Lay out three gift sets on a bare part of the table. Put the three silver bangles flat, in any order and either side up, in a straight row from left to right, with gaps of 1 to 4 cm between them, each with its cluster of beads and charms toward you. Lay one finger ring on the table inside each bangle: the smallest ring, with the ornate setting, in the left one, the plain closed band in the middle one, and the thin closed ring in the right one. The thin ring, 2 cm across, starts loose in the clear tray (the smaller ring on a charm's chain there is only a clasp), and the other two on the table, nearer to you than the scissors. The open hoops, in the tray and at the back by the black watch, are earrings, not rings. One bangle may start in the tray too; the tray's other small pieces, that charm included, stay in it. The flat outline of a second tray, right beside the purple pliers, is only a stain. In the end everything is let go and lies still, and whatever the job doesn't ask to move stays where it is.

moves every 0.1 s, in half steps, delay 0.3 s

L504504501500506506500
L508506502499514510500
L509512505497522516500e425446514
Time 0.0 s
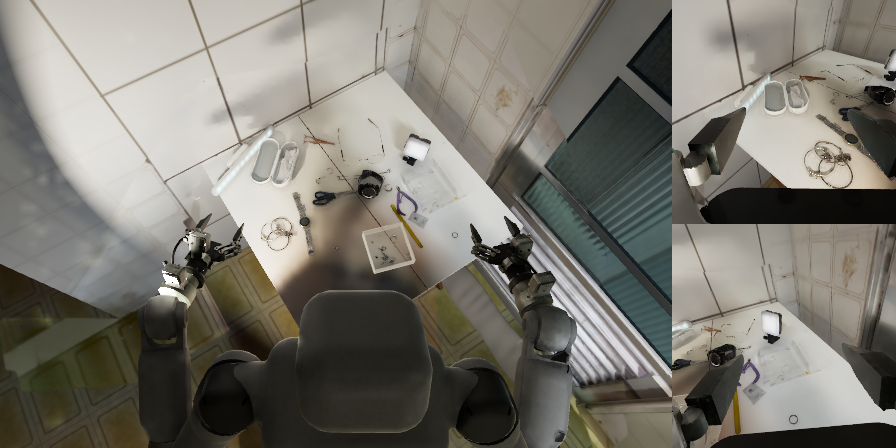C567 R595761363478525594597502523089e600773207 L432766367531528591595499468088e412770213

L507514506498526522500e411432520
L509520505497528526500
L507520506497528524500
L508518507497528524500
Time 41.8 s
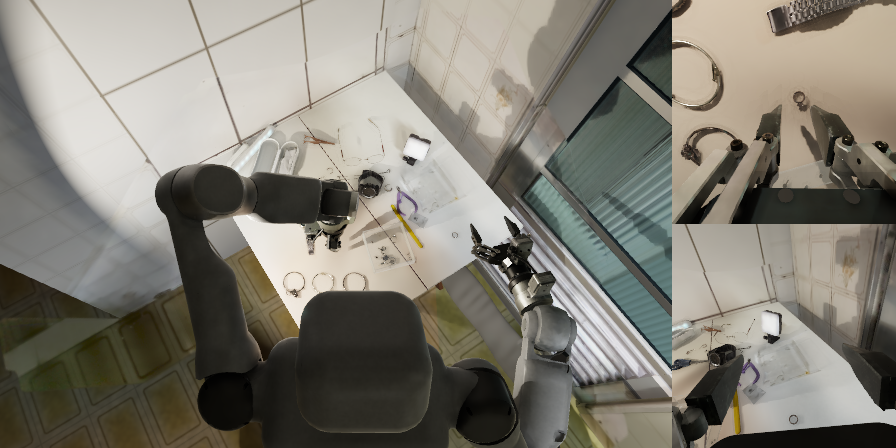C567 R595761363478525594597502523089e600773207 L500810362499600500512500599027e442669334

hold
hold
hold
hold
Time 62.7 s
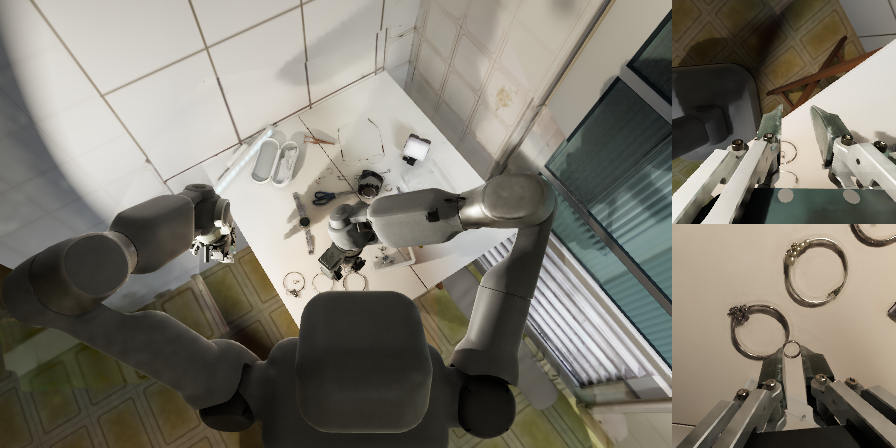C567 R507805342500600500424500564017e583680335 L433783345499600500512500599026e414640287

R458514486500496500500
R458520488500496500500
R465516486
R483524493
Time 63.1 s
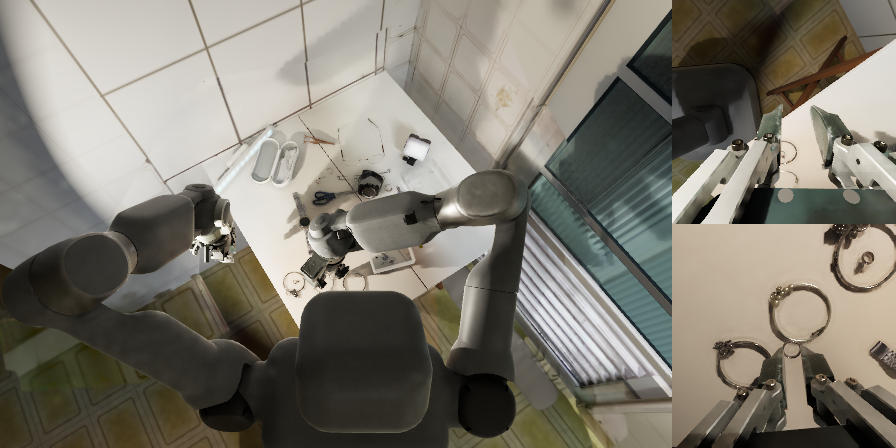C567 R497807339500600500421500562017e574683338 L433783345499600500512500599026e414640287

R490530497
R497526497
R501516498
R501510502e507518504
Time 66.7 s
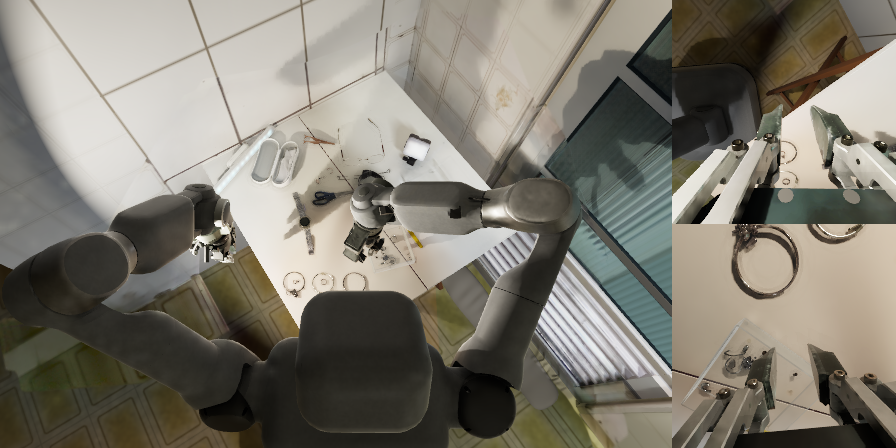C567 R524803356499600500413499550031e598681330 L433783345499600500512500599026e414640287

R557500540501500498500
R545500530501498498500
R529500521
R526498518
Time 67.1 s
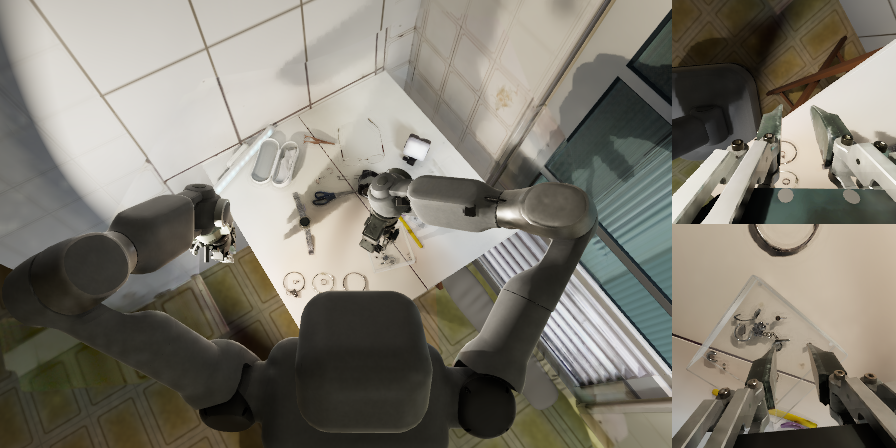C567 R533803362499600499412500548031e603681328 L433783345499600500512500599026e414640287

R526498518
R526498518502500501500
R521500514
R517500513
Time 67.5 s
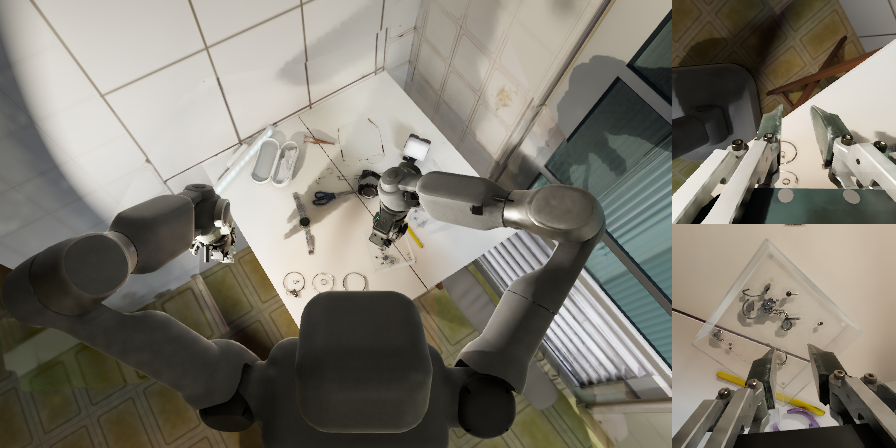C567 R538803365499600499411500546031e606682326 L433783345499600500512500599026e414640287

R517500513500500500500
R517498513
R517500513
R512500510
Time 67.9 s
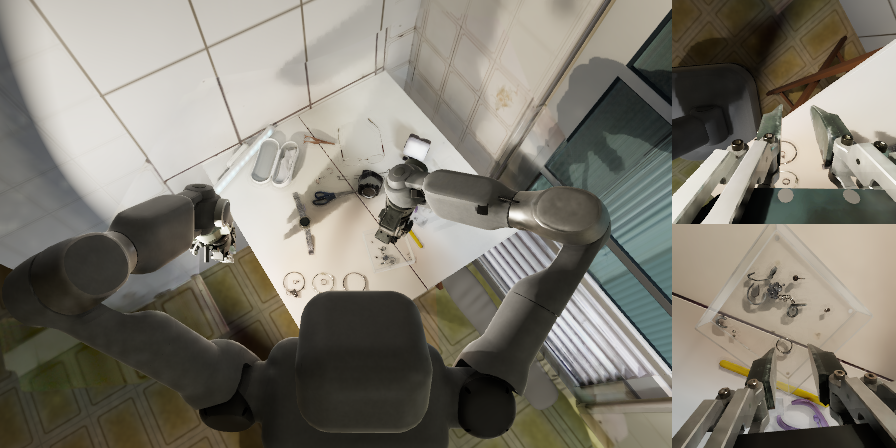C567 R541803367499600500411499545031e608682325 L433783345499600500512500599026e414640287

R509500505
R505500504
R505500504
R503498503
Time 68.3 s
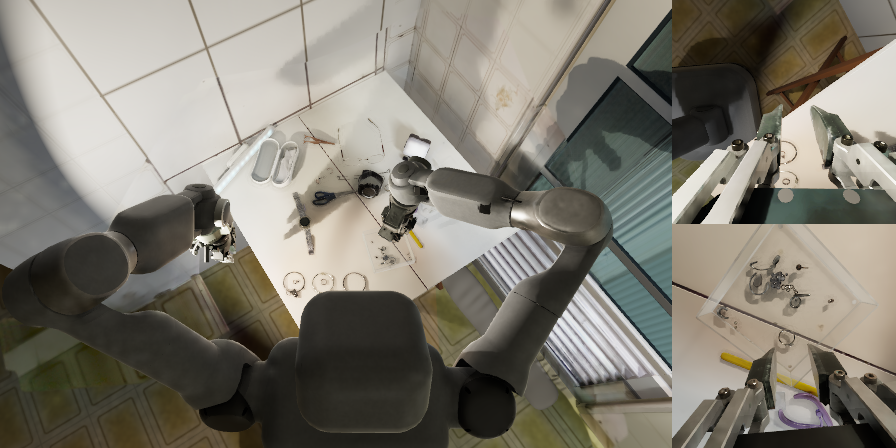C567 R543803369499600500411499546031e608682325 L433783345499600500512500599026e414640287

R503498503
R503500503
hold
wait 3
R501506498500498500500
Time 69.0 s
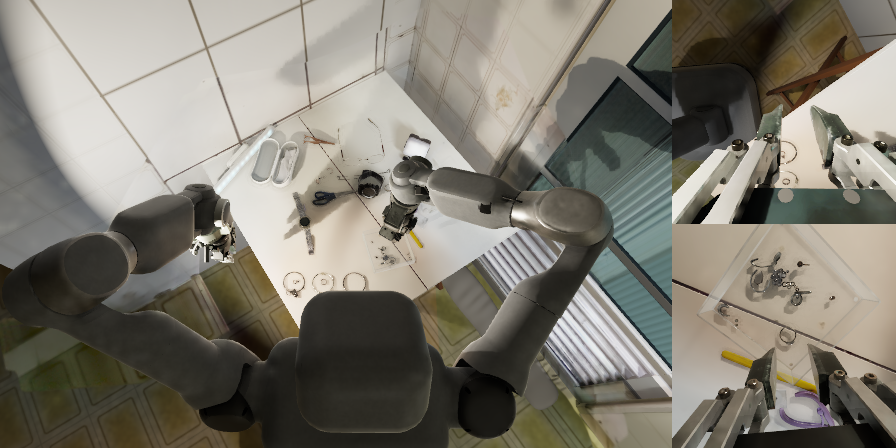C567 R543803369499600500411499546031e608682325 L433783345499600500512500599026e414640287

R501510496
R502514494
R502516494
R500518494
R499516496
R499516496
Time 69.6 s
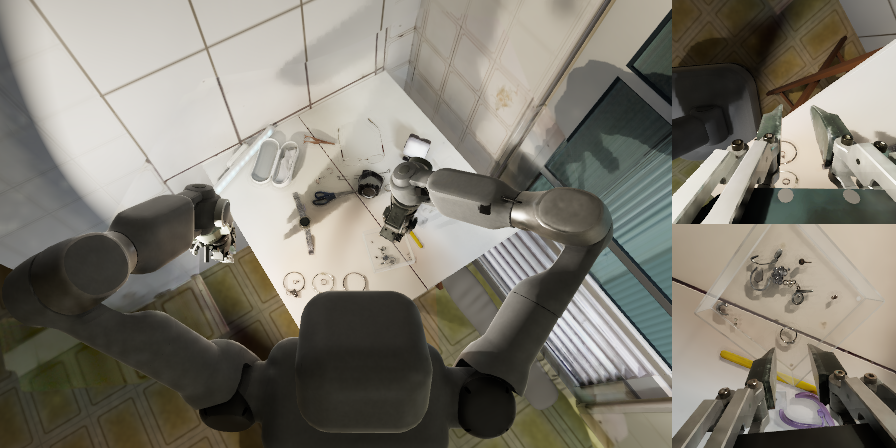C567 R544805369499600500411499545031e608683325 L433783345499600500512500599026e414640287

R499516498
R498516499
R498516499
R499516498
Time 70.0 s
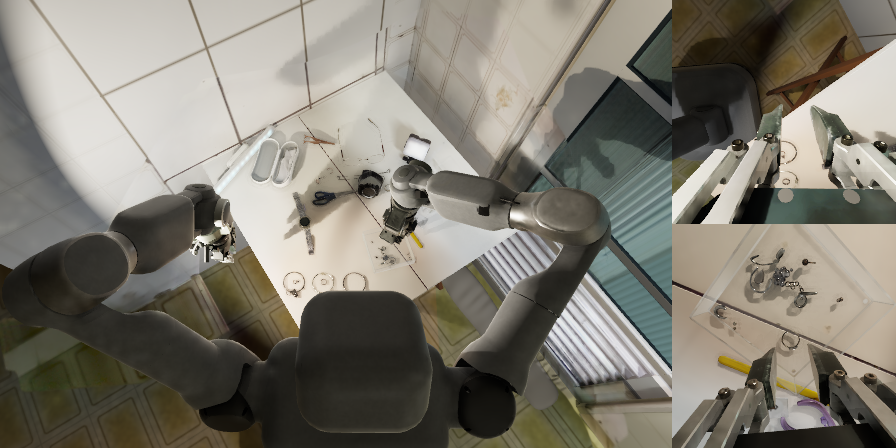C567 R544808369499600500411499545031e608684326 L433783345499600500512500599026e414640287

R499514498
R498514499
R498514499
R501514498
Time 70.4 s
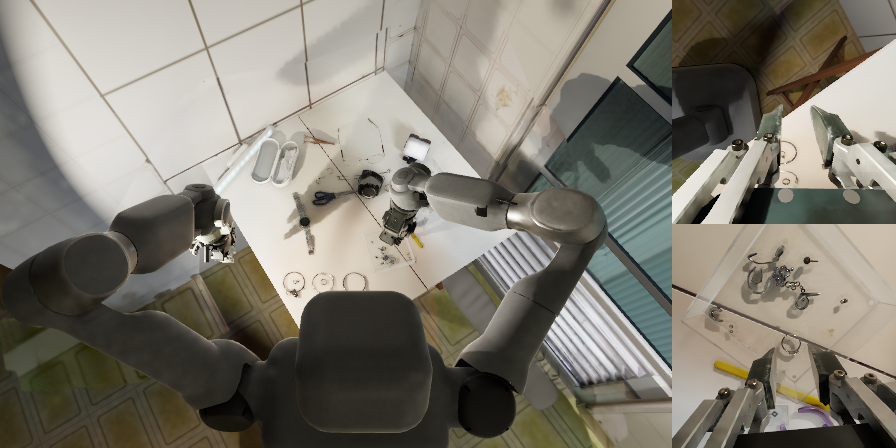C567 R544811369499600500411499545031e608685326 L433783345499600500512500599026e414640287

R499512498
R498510499
R498508499
R500506500
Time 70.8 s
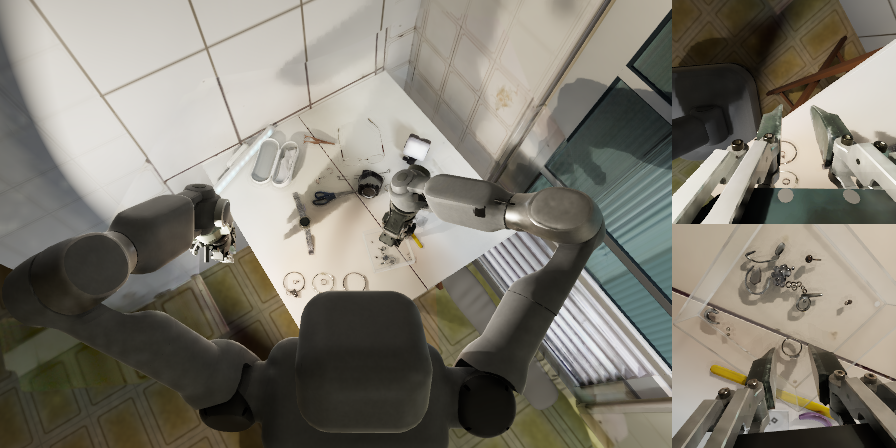C567 R544813369499600500411499545031e607686327 L433783345499600500512500599026e414640287

R498506499
R498508499
R499508498
R500500500
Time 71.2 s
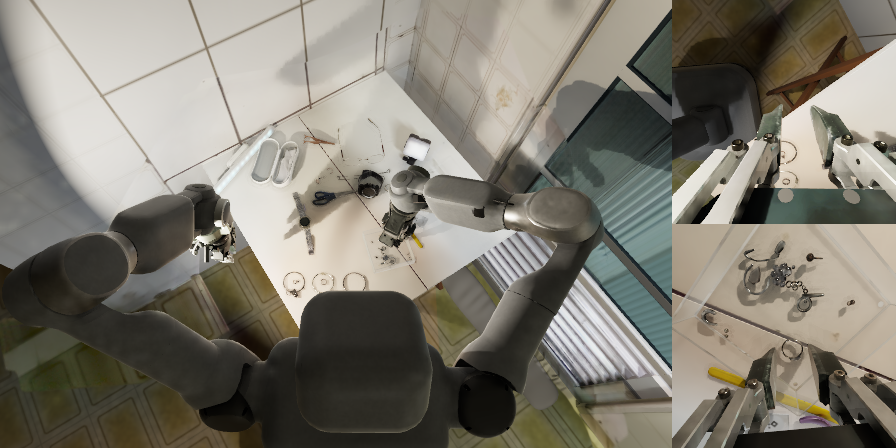C567 R544814369499600500411499545031e607687327 L433783345499600500512500599026e414640287

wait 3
R500504500500500500493
R500506500500500500493
R500506500500500500484
R499506498500500500487
R499506498500500500491
R499504496
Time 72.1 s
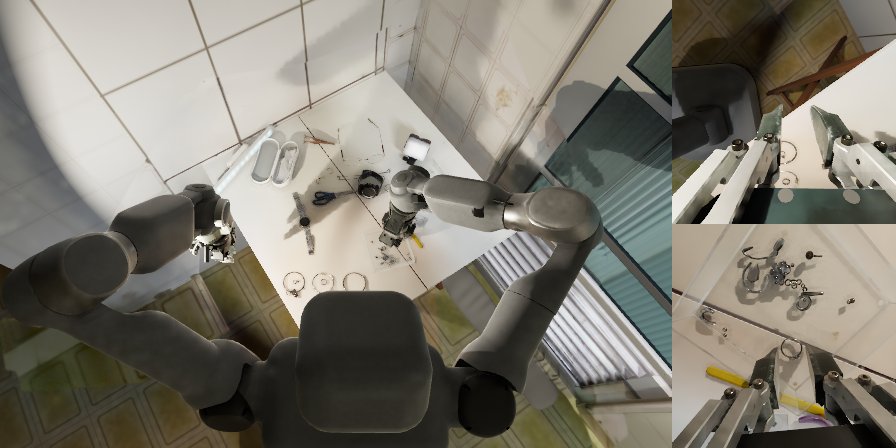C567 R544814369499600500411499545023e607687327 L433783345499600500512500599026e414640287

R499498496
R499490498
R499474496500500500506
R499458498
R496450501
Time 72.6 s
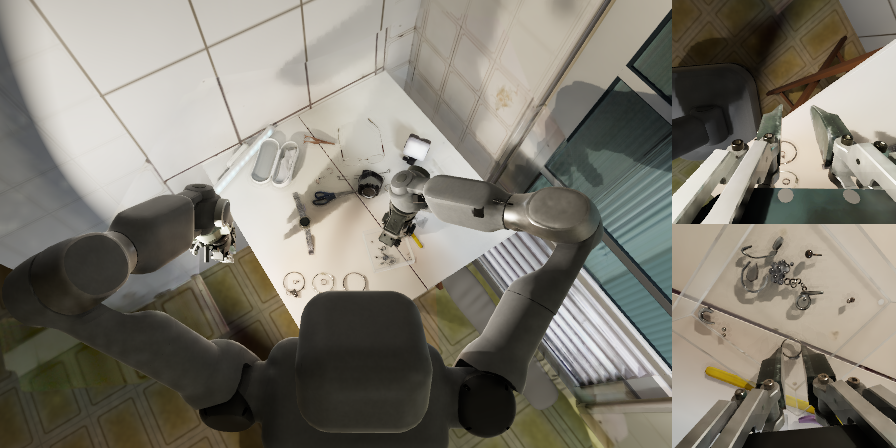C567 R544814369499600500411499545018e607686327 L433783345499600500512500599026e414640287

R493450502
R494468500
R496488499
R497498497
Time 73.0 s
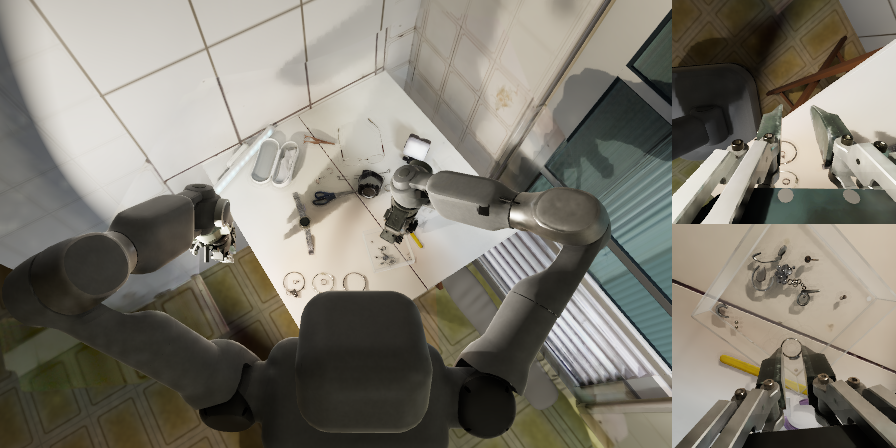C567 R544805369499600500411499546018e609683325 L433783345499600500512500599026e414640287

R497500497
R497500497
R497498497
R497498497
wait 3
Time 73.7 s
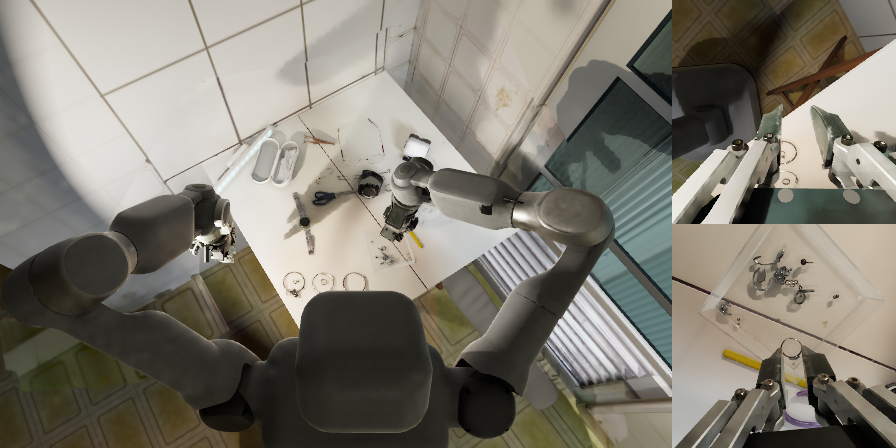C567 R544804369499600500411499546018e609682324 L433783345499600500512500599026e414640287

R484496483
R470494466
R456496452
R449498446
R446500443498496499500
R468500466
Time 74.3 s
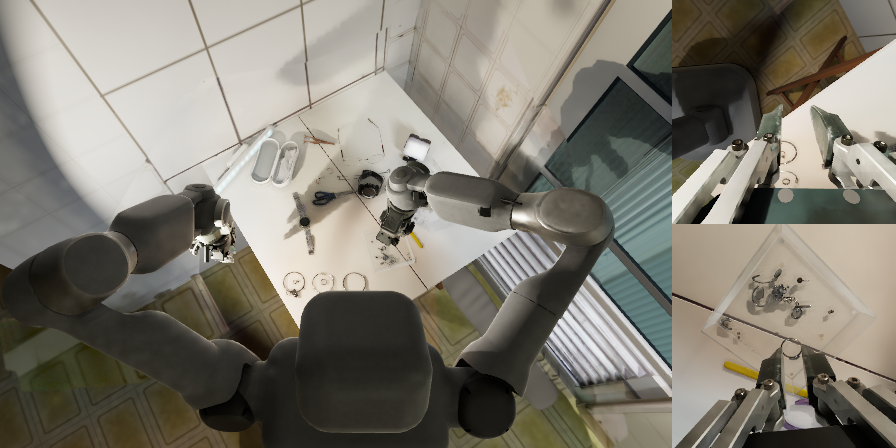C567 R539803363499600500411499547018e608681325 L433783345499600500512500599026e414640287

R468500466
R458502457
R446500443
R467502463
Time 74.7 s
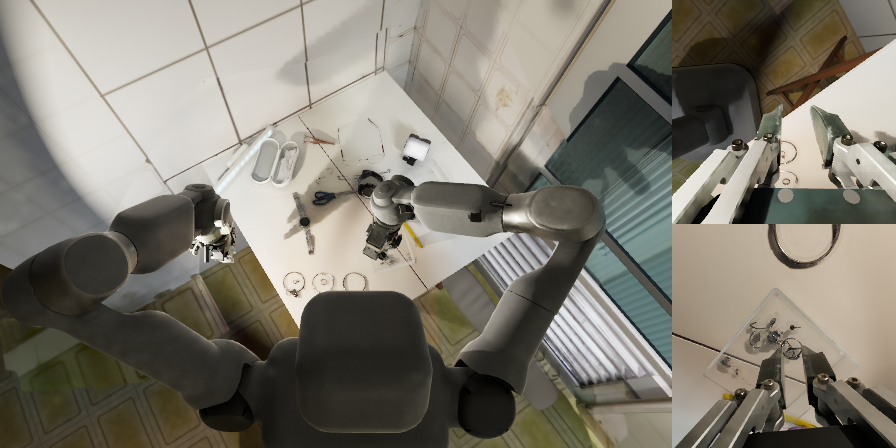C567 R532803355499600500411500546018e604680327 L433783345499600500512500599026e414640287

R467506461
R457512454
R447514439
R469508462
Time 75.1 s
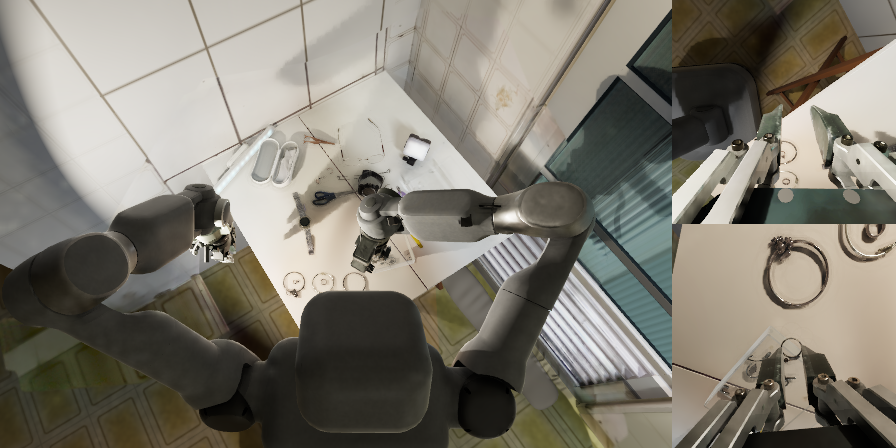C567 R524803347499600500411499546018e599680329 L433783345499600500512500599026e414640287

R477522471
R476536476
R481534474
R492532485
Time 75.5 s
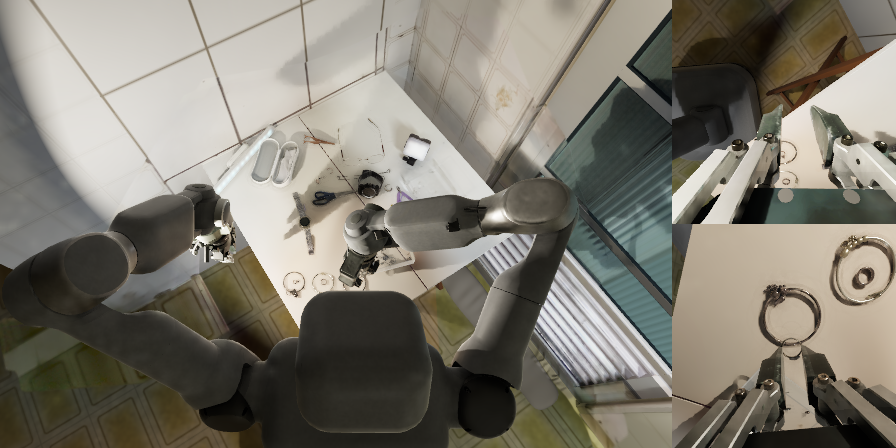C567 R517805339499600500411499546018e594682332 L433783345499600500512500599026e414640287

R497534495
R501528496
R502516501
R501510502
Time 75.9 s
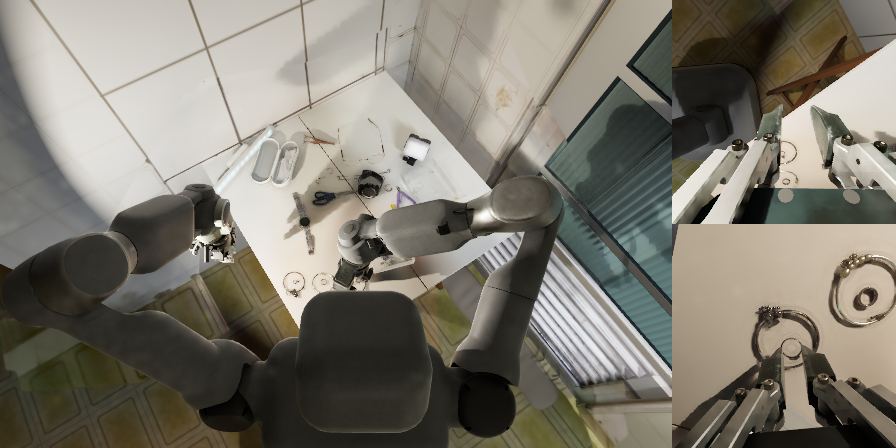C567 R514811336499600500411499545018e590685335 L433783345499600500512500599026e414640287

R501508502500500500514
R501506502500500500514e506516502
R501500502501500498511e508512502
R499494502
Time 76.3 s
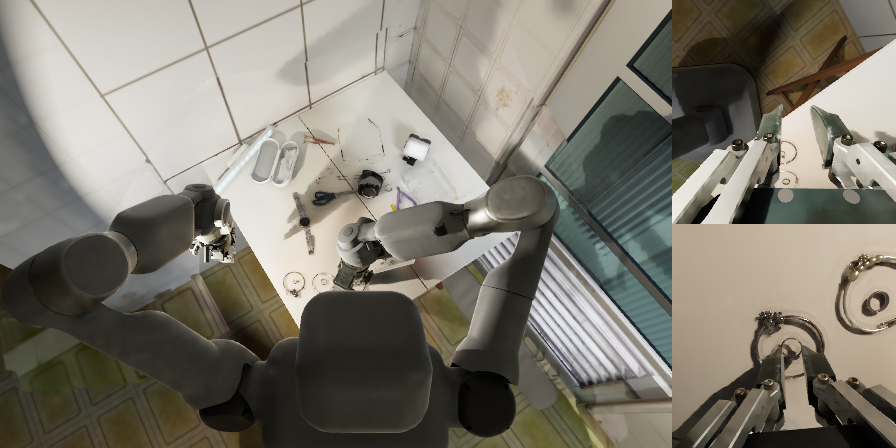C567 R514813335499600499411499545021e590687336 L433783345499600500512500599026e414640287

R496480505
R498468506
R498476506
R499490502
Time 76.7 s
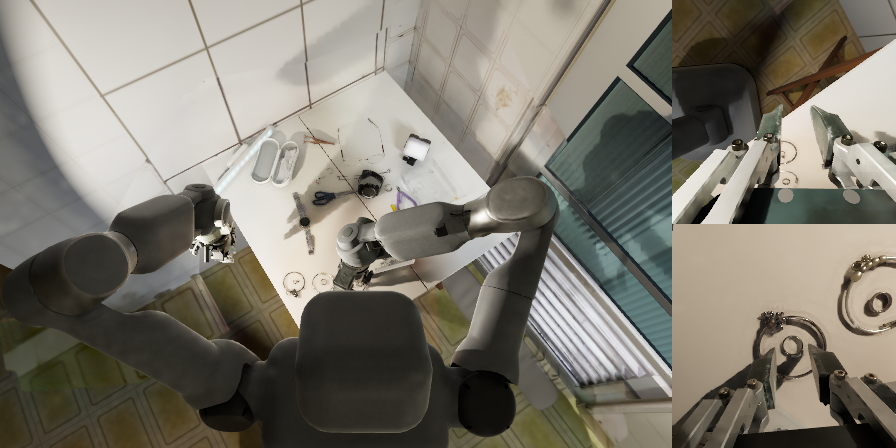C567 R514812335500600499411501545032e591687335 L433783345499600500512500599026e414640287

hold
hold
hold
hold
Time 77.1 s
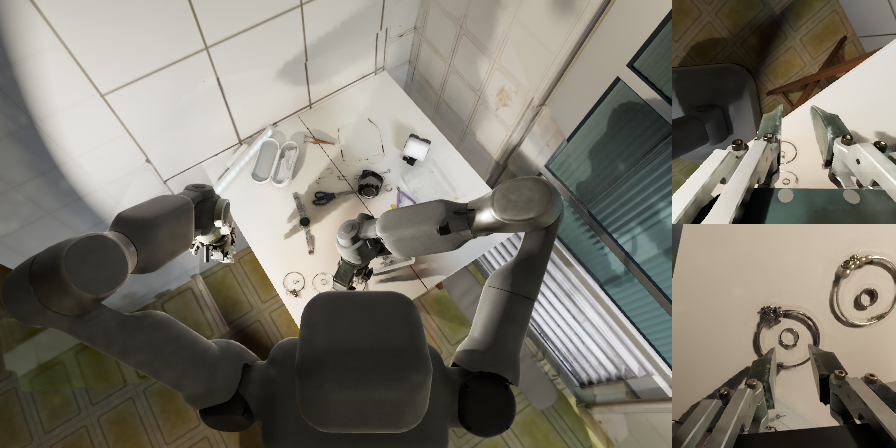C567 R514809336500600500411500545032e592685334 L433783345499600500512500599026e414640287

R501478502
R503456505
R507428525
R516410538
R516418546
R512434545
R507464527
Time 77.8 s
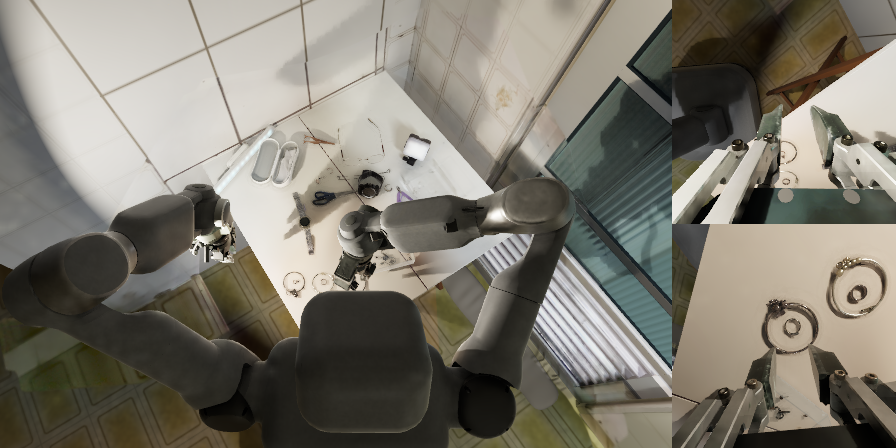C567 R516797338501600498410501544032e595680331 L433783345499600500512500599026e414640287

R500486515
hold
hold
hold
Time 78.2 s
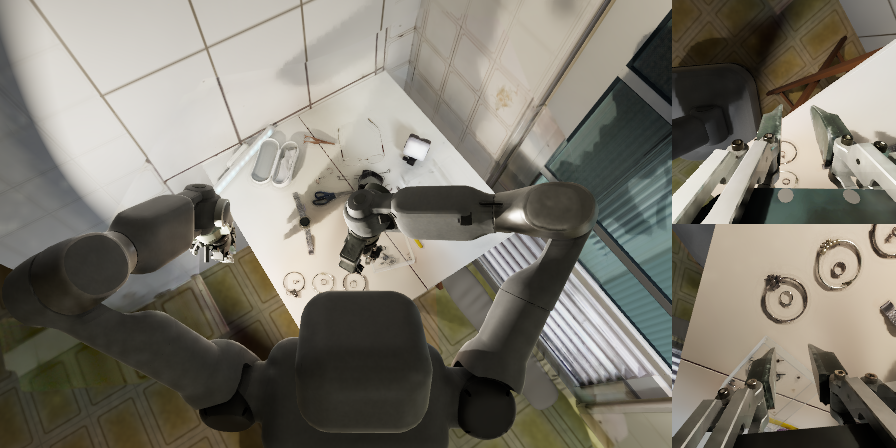C567 R518788343500600499410500544032e599675327 L433783345499600500512500599026e414640287

hold
hold
hold
hold
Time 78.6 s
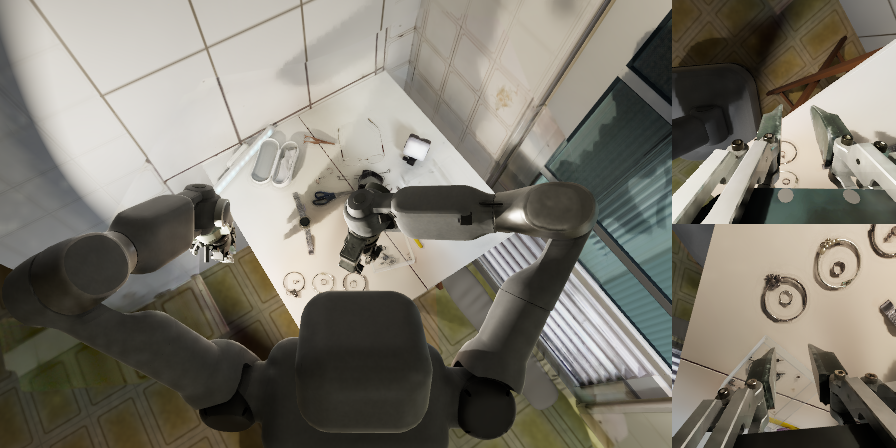C567 R518788344500600500411500545032e599675327 L433783345499600500512500599026e414640287

hold
hold
hold
hold
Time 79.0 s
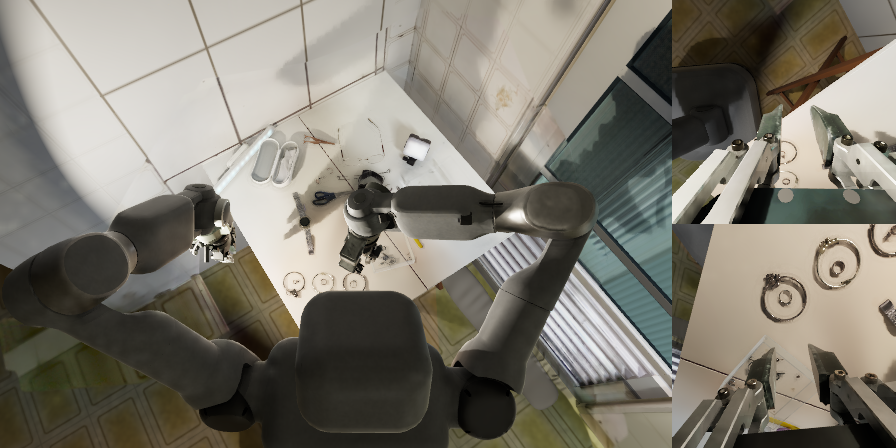C567 R518788344500600500411500545032e599675327 L433783345499600500512500599026e414640287

hold
hold
hold
hold
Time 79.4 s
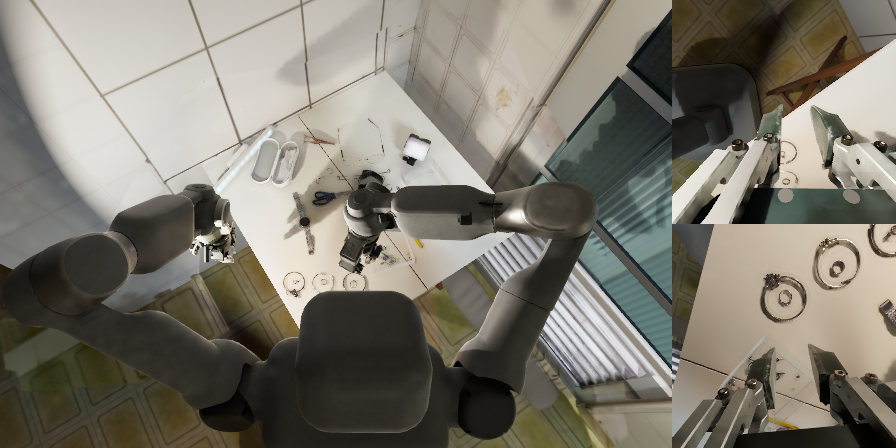C567 R518788344500600500411500545032e599675327 L433783345499600500512500599026e414640287

done
